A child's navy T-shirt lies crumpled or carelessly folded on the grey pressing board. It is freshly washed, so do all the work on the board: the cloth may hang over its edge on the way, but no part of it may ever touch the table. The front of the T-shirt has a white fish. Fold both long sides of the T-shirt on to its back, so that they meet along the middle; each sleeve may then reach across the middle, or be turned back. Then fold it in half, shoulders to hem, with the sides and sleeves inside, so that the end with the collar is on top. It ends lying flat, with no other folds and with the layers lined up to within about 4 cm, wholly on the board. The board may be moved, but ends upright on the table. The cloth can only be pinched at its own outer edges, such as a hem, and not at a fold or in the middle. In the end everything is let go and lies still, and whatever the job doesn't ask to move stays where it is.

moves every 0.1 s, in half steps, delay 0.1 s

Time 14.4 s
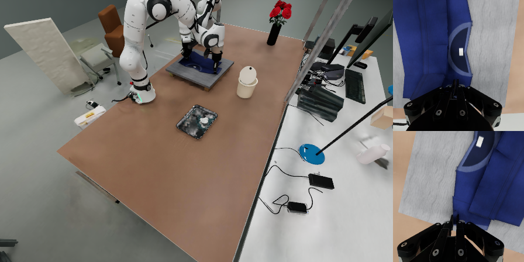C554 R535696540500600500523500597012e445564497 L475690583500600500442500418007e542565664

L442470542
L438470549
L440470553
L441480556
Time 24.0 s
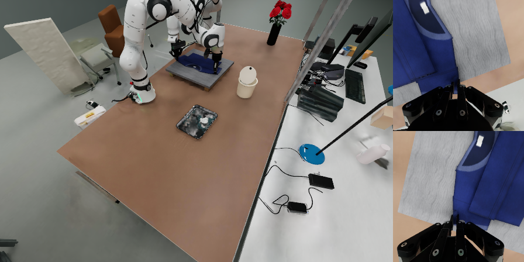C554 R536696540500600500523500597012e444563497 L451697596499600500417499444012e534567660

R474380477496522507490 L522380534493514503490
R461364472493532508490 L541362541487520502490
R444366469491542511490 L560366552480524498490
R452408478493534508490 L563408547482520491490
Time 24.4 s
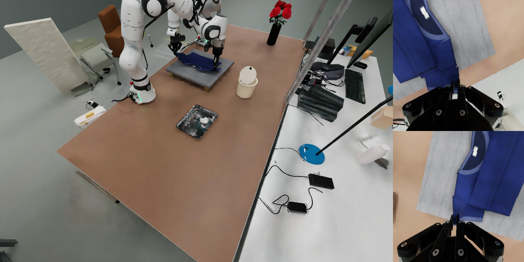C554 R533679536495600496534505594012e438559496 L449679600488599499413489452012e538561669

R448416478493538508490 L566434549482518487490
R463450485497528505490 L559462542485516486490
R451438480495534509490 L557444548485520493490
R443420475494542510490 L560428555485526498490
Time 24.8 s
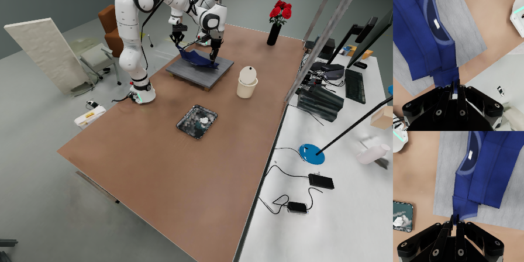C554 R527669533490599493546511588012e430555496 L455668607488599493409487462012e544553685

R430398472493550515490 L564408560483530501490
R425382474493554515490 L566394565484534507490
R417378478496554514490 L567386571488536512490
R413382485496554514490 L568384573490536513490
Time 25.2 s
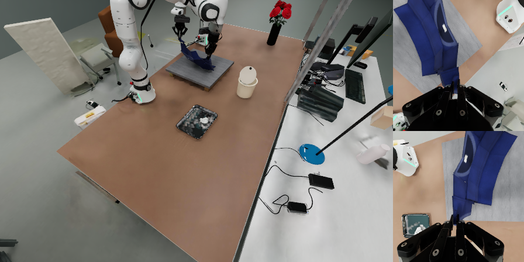C554 R516654529479597492563520575012e423552496 L461655613484598485404481478012e561556695

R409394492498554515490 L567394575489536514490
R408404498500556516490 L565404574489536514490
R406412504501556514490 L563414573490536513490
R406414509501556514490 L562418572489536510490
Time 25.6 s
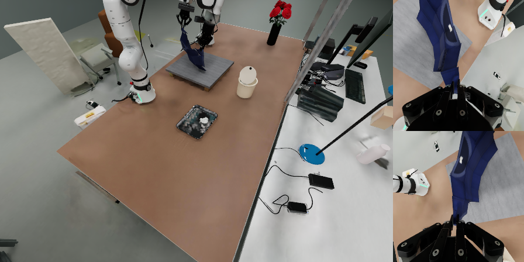C554 R502639529468595497577528557011e414549495 L468639622471594484405470497011e583568705

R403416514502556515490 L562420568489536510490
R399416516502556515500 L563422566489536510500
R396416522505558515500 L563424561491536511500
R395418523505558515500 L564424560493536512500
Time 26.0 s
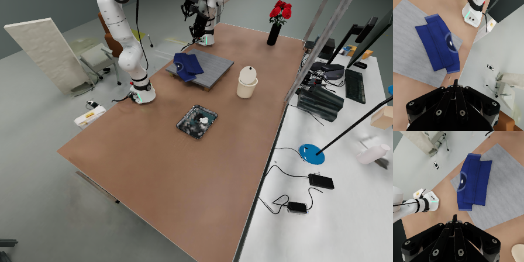C554 R488626532458591506586537536000e405547495 L475626629460590484409462516000e597582711

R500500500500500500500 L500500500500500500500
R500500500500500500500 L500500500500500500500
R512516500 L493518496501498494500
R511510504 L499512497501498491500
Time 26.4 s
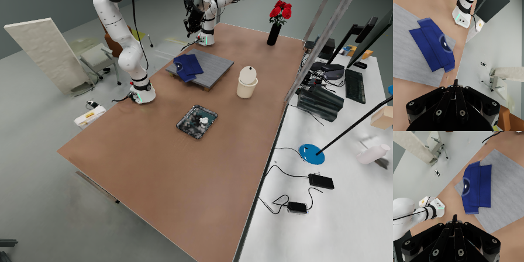C554 R483622533456589509586539532000e401547495 L476621631453587486413456522000e602591713

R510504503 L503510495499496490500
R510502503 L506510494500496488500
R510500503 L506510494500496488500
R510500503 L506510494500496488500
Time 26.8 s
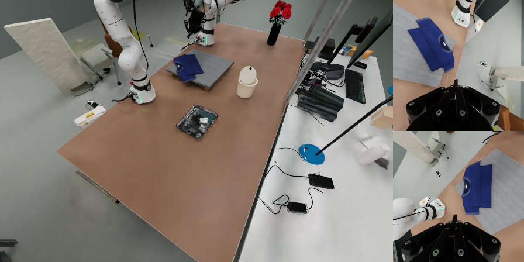C554 R483622533455589509586540532000e402547495 L476621631453587486413456522000e601590713

R510500503 L506510494500496488500
R510502503 L506506494501496491500
R508502502 L505502496500496493500
R507504504 L507498497
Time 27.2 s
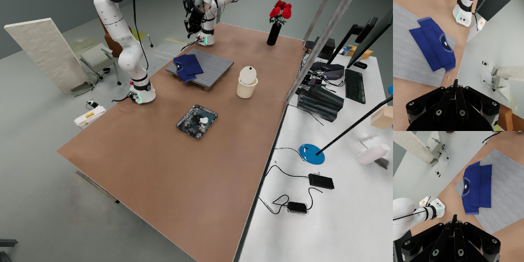C554 R483622533456589509586539531000e402547495 L476623631456589485411460522000e600588713

R505502503 L507496497
R502502504 L505496499
L504498500
hold
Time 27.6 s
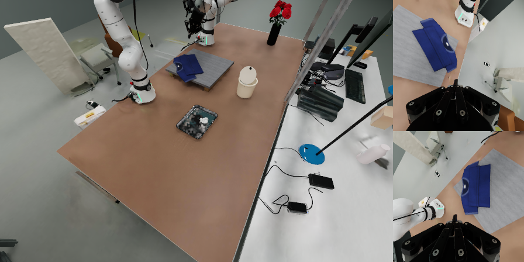C554 R484622533457590509587539531000e402547495 L477623630458589484410461521000e600587713

hold
hold
hold
R506528506501502494535 L500528493503494495535
R510556511503504488535 L499556483503486488535
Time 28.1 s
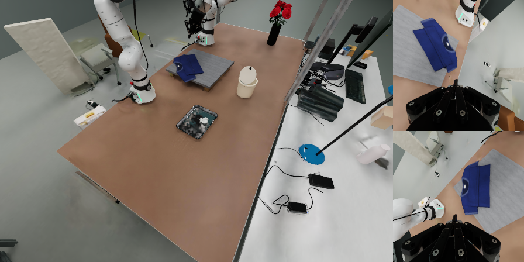C554 R485623533457590510587538531003e402547495 L477623630458589484410461520003e599586713

R510580515503504483533 L498580473504482481532
R503596514501504482523 L494598468503478479522
R498600511501504479513 L488604462503476479512
R495596509501506479500 L486604461502476478500
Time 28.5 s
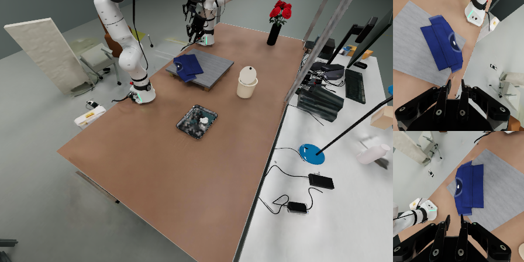C554 R489635537465593513591530529036e402547495 L478634627469593483405470510035e595580711

R493594508500506477500 L485604458503476476500
R491592507500504477500 L486604457503476476500
R491590507500504477500 L488602458502476478500
R491592507500504477500 L490602454502476478500
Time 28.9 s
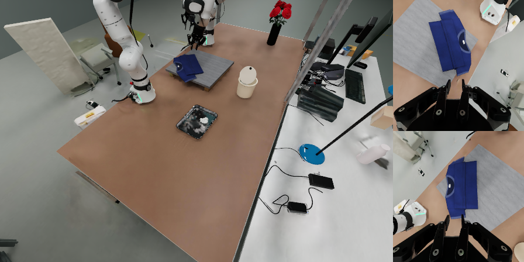C554 R492648539475596515594520526036e400547496 L477648623483597482402482498035e585569707

R492590505500504477500 L492598451500476477500
R492586505500504477500 L492592451500476477500
R488562500499502483500 L494570456500482481500
R487552499499500486500 L494560459498484485500
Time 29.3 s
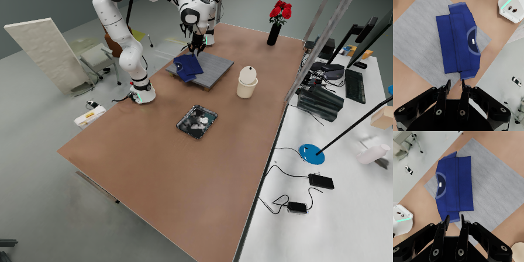C554 R494661542486597517597510523036e399547496 L477661619495598483401493487035e572559701

R489544498498500487500 L495552462498486487500
R491542499498500487500 L496550467499488490500
R490538501499500490500 L496544472500488493500
R490534501498500492500 L495538478500490496500
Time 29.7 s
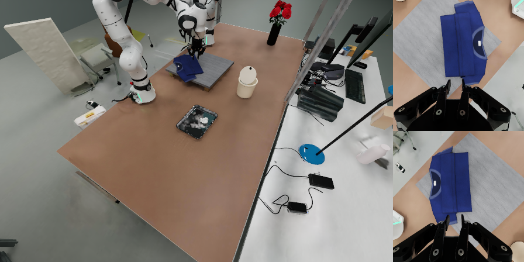C554 R494667542491598518597505522036e399547497 L477667615504598482402500481035e560554697

R490530501500500493500 L494534483502490497500
R490528501499498495500 L495530485503492499500
R490526501499498495500 L495528485503492499500
R490526501499498495500 L497528486503492499500
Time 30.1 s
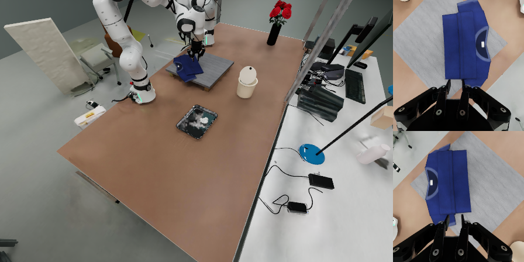C554 R495670543494598518598502521036e400547497 L477671614508598482402504478035e553552696

R490524501499498495500 L496526488503492499500
R488520500 L495522490502494501500
R488514500 L495516492
R487510499 L494512494
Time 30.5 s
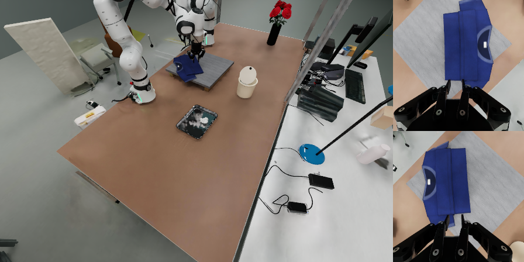C554 R495672543496598518598500521036e401547497 L477673613510598483403506477035e549551695

R487508499 L496510495
R487506499 L495510497501496505500
R487506499 L497510498501496505500
R489506498 L498510499
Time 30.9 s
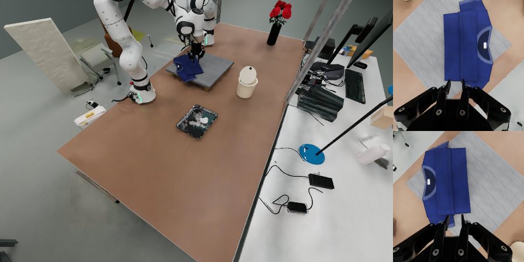C554 R495673543496598518598500521036e401547497 L477673612510598483403505475035e547550695

R492502498 L499508502
R496498495 L498506503
R499496495 L498504503
R500494493 L500502504
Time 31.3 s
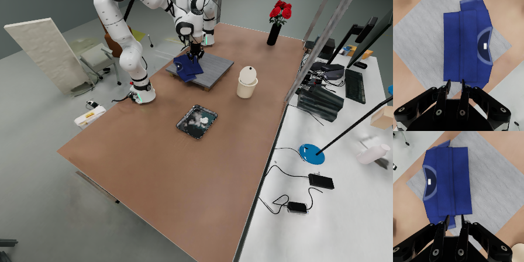C554 R494674544496598517598500522036e400547497 L476674612509598483403504474035e546550695

R500496493 L501502503
R500496496
hold
hold
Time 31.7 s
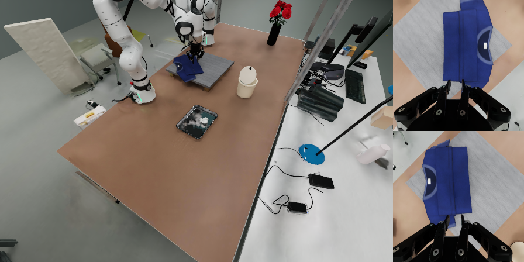C554 R494673543497598517598499521036e399547497 L476674612509598483403504474035e546550694

hold
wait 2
R491530507497498501495 L496526495502506504500
R485556514495496501495 L492552490505510508500
R483576520493494500500 L491570488507510509500
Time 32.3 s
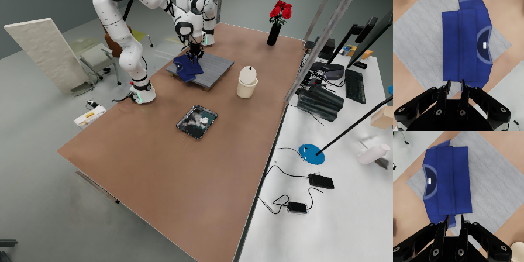C554 R493674543497599517598499522033e400547497 L476675612507598484403503476035e545550694

R490566517495496501500 L496554488505508503500
R499564513 L497546486501506498500
R503556511496500500500 L497540486499506497500
R507548509 L496534488
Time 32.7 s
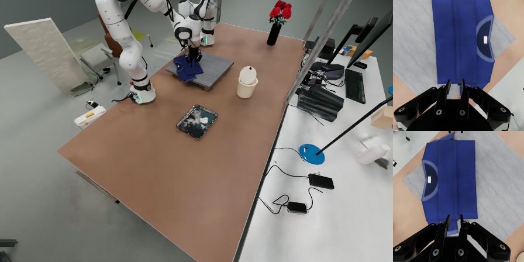C554 R490683545496599515597500525031e405548498 L474685611501599488402498479035e538550690

R505546510 L500530488
R507542509 L501526491
R507538509 L501522494
R507530509 L501514494
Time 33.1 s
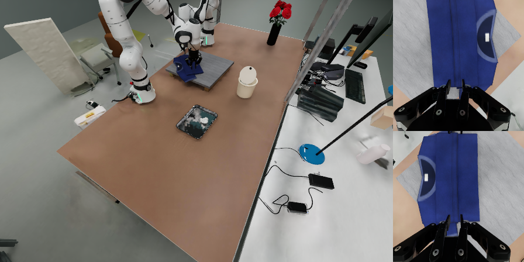C554 R490688545496599515597500526031e409548498 L474690610501599488402498480035e533550688

R507528509 L503512495
R507526509 L503512495
R505528508 L502516497
R505530508 L498518499
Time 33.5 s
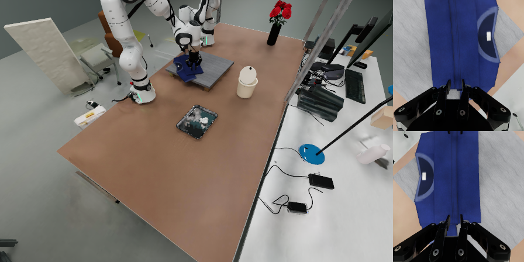C554 R490691545496599515597500526031e412549499 L475692609502599487402499481035e532551686

R505528508 L496516500
R505522508 L495512501
R505518508 L495508501
R505514508497502501469 L495506501500498500465
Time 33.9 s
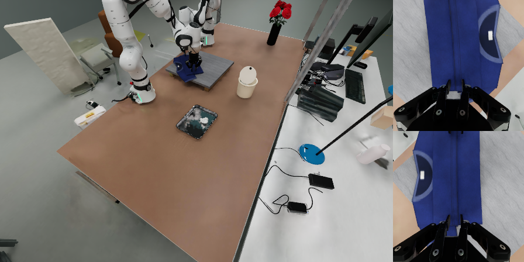C554 R490693545496599515597500526031e413549499 L475694609502599487402500482035e532551684

R506512506496502500469 L495504501500498500465
R508510507496502500472 L495504501500498500468
R507510509497502501482 L495502501500498500478
R505508510500502500489 L496502502500498500487
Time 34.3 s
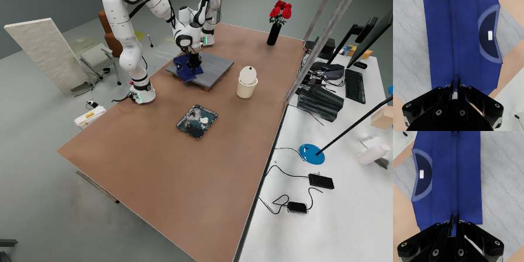C554 R490694545496599513597500526011e414549499 L474694609502599486402499481012e532552684

R505506510500502500489 L499502502501498498487
R507502509500502500489 L501502503501500498487
R505500508
R502498504 L502502504
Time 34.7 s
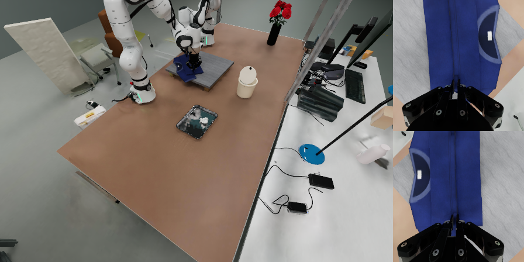C554 R490695546496599513597500525011e415550499 L474694609502599486402499481012e533552683

R503500499 L503502502
L503502502
L503502502
L503502502
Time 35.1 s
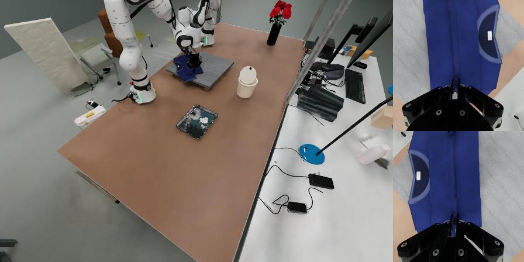C554 R491695546496599514597500524011e416550499 L474694609502599486402500481012e533552683

hold
hold
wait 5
R503496499500504500490 L521498503500506500490
R507494500500512500490 L539496505500512500490
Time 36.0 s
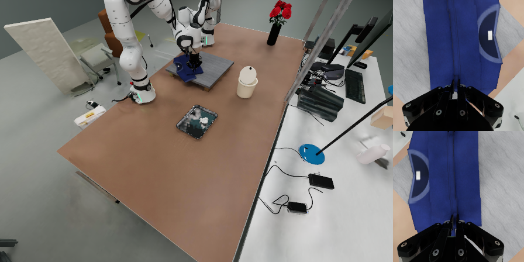C554 R491695546496599514597500524011e416550499 L474694609502599487402500481012e534552683

R513492498500518500490 L561494504500518500490
R514492499500524500490 L577494504500522500490
R520492498500528500490 L590494502497528501490
R520494498500534500490 L598494500496534502490
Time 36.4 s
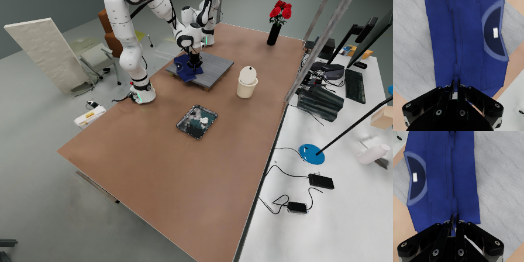C554 R492694546497599514599501515011e416550499 L483694610502599489400501491012e537551686

R517496499500528500490 L575496499495528501490
R520498498500528500490 L573498495495528501490
R521500496501532498490 L572496492493532503490
R518500497501526498490 L554496492495528504490
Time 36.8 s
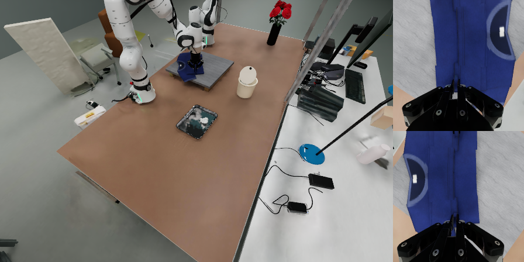C554 R495693545499599514600501500011e416550498 L497694610502599488400502504012e543551691

R518502497501528498490 L560496489496530507490
R516502496498532499490 L567496486496534507490
R515502498498526499490 L555494486496528507490
R515502495500528500490 L564496483497530505490
